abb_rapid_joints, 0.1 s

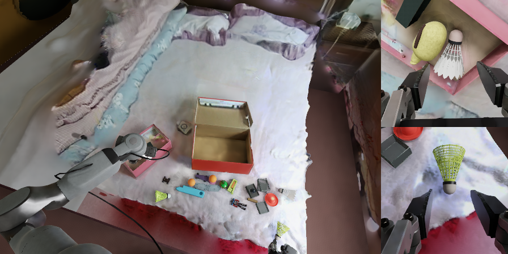R joints -112 87 34 128 20 -32 19, 273 -285 103, 63 -20 -75, -30 -95 0, 46. L joints 35 -25 13 -103 39 41 74, 452 454 169, 26 35 -90, -94 -10 -32, 53. Camera 105 58 1078, 53 16 -83, 29 -96 0
T_ROB_R: MoveAbsJ [-112.4,86.9,33.6,127.8,20.0,-31.5,19.0], vmax, fine, tool0;
T_ROB_R: g_MoveTo 45.7;
T_ROB_L: MoveAbsJ [34.9,-24.8,13.1,-102.7,39.2,40.5,74.0], vmax, fine, tool0;
T_ROB_L: g_MoveTo 53.5;

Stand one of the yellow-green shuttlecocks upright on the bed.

T_ROB_R: MoveAbsJ [-111.8,84.4,31.2,126.4,23.0,-30.6,23.5], vmax, fine, tool0;
T_ROB_R: g_MoveTo 45.1;
T_ROB_L: MoveAbsJ [31.9,-27.1,16.6,-99.8,43.6,40.6,77.2], vmax, fine, tool0;
T_ROB_L: g_MoveTo 52.9;
